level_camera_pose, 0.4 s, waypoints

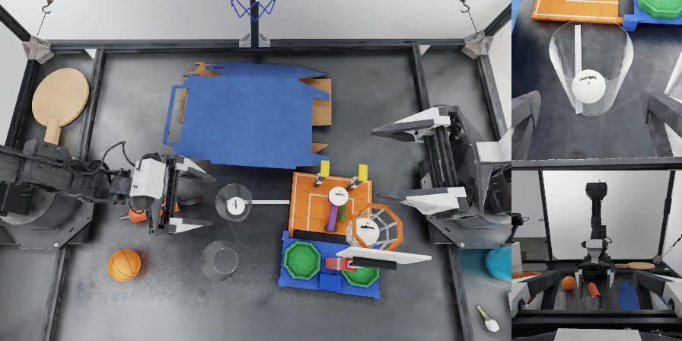R 170 386 127, -100 -1 0, 0 1 100, 81. L -98 595 115, 86 51 -3, -3 0 -100, 80. Camera 688, -1 96 29, 100 1 0
R542597282400499500500501600081 L475649279586551497497500400080

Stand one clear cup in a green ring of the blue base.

L487655278586551497497500400080
